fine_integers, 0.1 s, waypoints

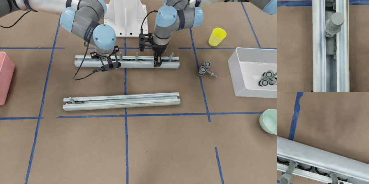R 305 -107 72, -40 -12 -91, 30 -95 -1, 16. L 311 156 25, 0 0 -100, -100 3 0, 54. Camera 853 -6 814, -42 7 -91, 5 100 5
30503,-10684,7184,29779,4636,-6549,1633,31052,15610,2515,21839,-22558,-73,5412

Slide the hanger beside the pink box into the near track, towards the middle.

30591,-7321,7279,29810,4690,-6585,0,31018,15599,2436,21747,-22664,-124,1364
